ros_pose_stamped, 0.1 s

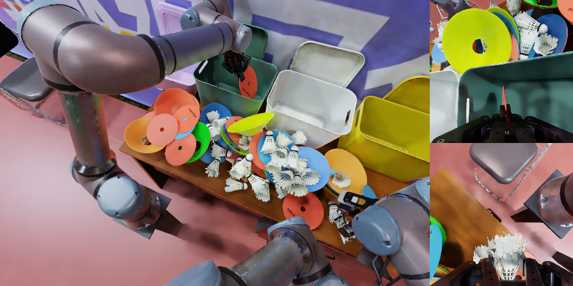R 211 -358 135, -9 -3 -100, -70 72 4, 38. L 609 158 199, -15 -50 -85, 5 86 -51, 3. Camera -13 8 804, 43 18 -88, 41 -91 1
right_pose: {position: {x: 0.2110, y: -0.3576, z: 0.1347}, orientation: {x: 0.376, y: -0.925, z: -0.002, w: 0.047}}
right_gripper: {position: 0.0385}
left_pose: {position: {x: 0.6095, y: 0.1578, z: 0.1992}, orientation: {x: -0.046, y: -0.961, z: 0.264, w: 0.067}}
left_gripper: {position: 0.0030}

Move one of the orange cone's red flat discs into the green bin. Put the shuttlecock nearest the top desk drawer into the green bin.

right_pose: {position: {x: 0.2111, y: -0.3576, z: 0.1344}, orientation: {x: 0.376, y: -0.925, z: -0.002, w: 0.047}}
right_gripper: {position: 0.0000}
left_pose: {position: {x: 0.6081, y: 0.1487, z: 0.1292}, orientation: {x: -0.046, y: -0.961, z: 0.264, w: 0.069}}
left_gripper: {position: 0.0003}
